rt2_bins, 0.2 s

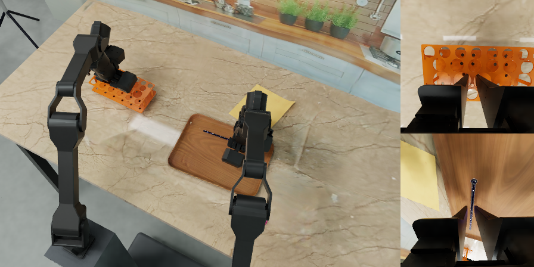R 487 -28 26, 23 32 -92, -96 -6 -26, 13. L 485 415 61, 25 0 -97, -3 -100 0, 10. Camera -89 -191 1036, 46 23 -86, 45 -89 0

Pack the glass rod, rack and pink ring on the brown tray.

0 124 123 140 127 128 129 210 122 106 148 128 128 128 255
